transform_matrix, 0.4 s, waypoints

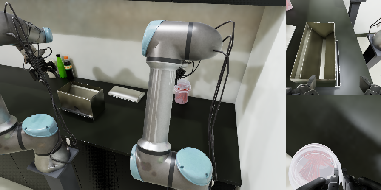R 643 -131 145, -1 0 -100, -64 77 0, 9. L 328 524 216, -6 -57 -82, -99 11 0, 87. Camera -422 -276 744, 79 27 -54, 31 -95 -1
right matrix: -0.772 -0.636 -0.008 0.643 -0.636 0.772 -0.004 -0.131 0.009 0.002 -1.000 0.145; gripper: 0.009
left matrix: -0.089 -0.994 -0.064 0.328 -0.814 0.109 -0.571 0.524 0.574 0.001 -0.819 0.216; gripper: 0.087

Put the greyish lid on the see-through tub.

right matrix: -0.772 -0.635 -0.007 0.645 -0.635 0.772 -0.004 -0.141 0.008 0.001 -1.000 0.140; gripper: 0.000
left matrix: -0.087 -0.994 -0.064 0.327 -0.814 0.108 -0.571 0.524 0.574 0.003 -0.819 0.216
